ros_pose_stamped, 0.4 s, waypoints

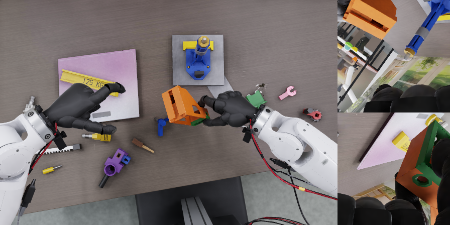R 403 -55 188, -19 94 -28, -97 -13 21, 29, tips 9 -122 196, 12 -165 192, -3 -123 118, 10 -123 107, 23 -120 99. L 438 171 351, -39 -80 -46, 92 -36 -16, 74, tips -51 97 200, -42 187 201, -27 122 116, -12 121 111, 6 120 104. Camera 347 50 1167, 8 -1 -100, -16 -99 0
right_pose: {position: {x: 0.4026, y: -0.0547, z: 0.1884}, orientation: {x: -0.561, y: 0.572, z: 0.502, w: 0.326}}
right_gripper: {position: 0.0286}
right_thumb: {thumb_x: 0.0093, thumb_y: -0.1218, thumb_z: 0.1960}
right_index: {index_x: 0.0121, index_y: -0.1650, index_z: 0.1921}
right_middle: {middle_x: -0.0025, middle_y: -0.1226, middle_z: 0.1182}
right_ring: {ring_x: 0.0101, ring_y: -0.1230, ring_z: 0.1073}
right_little: {little_x: 0.0235, little_y: -0.1203, little_z: 0.0990}
left_pose: {position: {x: 0.4379, y: 0.1714, z: 0.3509}, orientation: {x: 0.681, y: 0.513, z: -0.466, w: 0.234}}
left_gripper: {position: 0.0742}
left_thumb: {thumb_x: -0.0506, thumb_y: 0.0971, thumb_z: 0.1999}
left_index: {index_x: -0.0418, index_y: 0.1869, index_z: 0.2009}
left_middle: {middle_x: -0.0274, middle_y: 0.1223, middle_z: 0.1165}
left_ring: {ring_x: -0.0118, ring_y: 0.1206, ring_z: 0.1114}
left_little: {little_x: 0.0061, little_y: 0.1195, little_z: 0.1036}

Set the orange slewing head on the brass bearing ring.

right_pose: {position: {x: 0.4026, y: -0.0546, z: 0.1886}, orientation: {x: -0.561, y: 0.572, z: 0.502, w: 0.325}}
right_gripper: {position: 0.0000}
right_thumb: {thumb_x: 0.0089, thumb_y: -0.1216, thumb_z: 0.1961}
right_index: {index_x: 0.0118, index_y: -0.1655, index_z: 0.1923}
right_little: {little_x: 0.0235, little_y: -0.1203, little_z: 0.0991}
left_pose: {position: {x: 0.4277, y: 0.1317, z: 0.3298}, orientation: {x: 0.812, y: 0.410, z: -0.327, w: 0.258}}
left_gripper: {position: 0.0748}
left_thumb: {thumb_x: -0.0502, thumb_y: 0.0973, thumb_z: 0.1999}
left_index: {index_x: -0.0412, index_y: 0.1862, index_z: 0.2009}
